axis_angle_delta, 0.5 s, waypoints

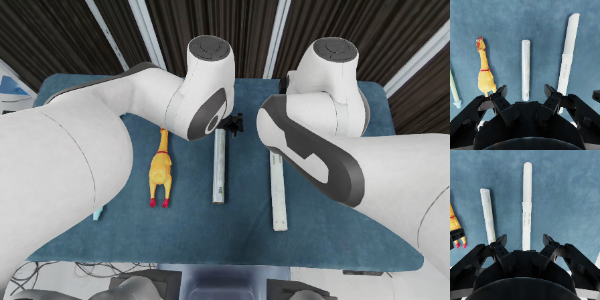R 466 -154 216, 0 2 -100, 7 -100 -2, 85. L 464 44 210, 1 1 -100, 7 -100 -1, 85. Camera 148 -12 850, 39 4 -92, 7 -100 -1

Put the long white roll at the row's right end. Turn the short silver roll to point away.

right position: 0.3 -0.4 -0.1; rotation: -0.83 0.14 -0.54 1.1; gripper: 8.5
left position: -0.2 -0.1 0.4; rotation: -0.03 0.11 -0.99 0.5; gripper: 8.5
